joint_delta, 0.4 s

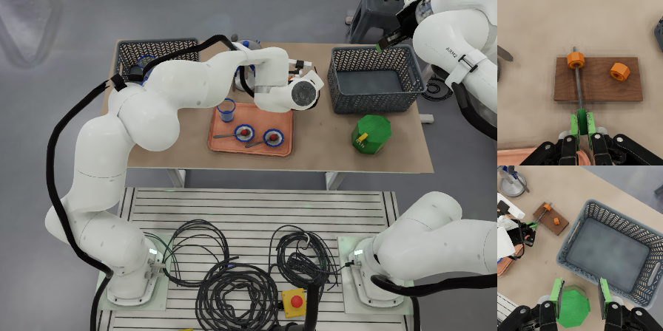R joints 46 -33 -37 -125 -12 123 -15, 517 -368 345, 39 22 -90, 50 -87 0, 40. L joints -23 40 -33 -91 70 133 -89, 564 -137 39, 59 -4 -81, -5 -100 1, 9. Camera -226 25 1047, 45 0 -89, 1 -100 1

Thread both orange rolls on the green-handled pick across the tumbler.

R500500500500500500500499 L504502500523478499535491
